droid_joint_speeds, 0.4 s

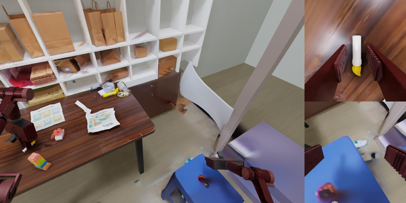R joints 118 -78 -86 -78 18 52 -7, 609 -390 -154, 61 2 -79, -1 -100 -4, 92. L joints 16 72 -78 -45 -13 114 -151, 593 637 24, -23 10 -97, 39 92 0, 29. Base. Camera 182 1 692, 75 -1 -66, -1 -100 1

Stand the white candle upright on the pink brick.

[0.00, 0.00, 0.00, 0.00, 0.00, 0.00, 0.00, 0.00, 0.01, 0.01, 0.00, 0.04, 0.00, -0.05, 0.00, 0.70, 0.000, 0.000, 0.000]
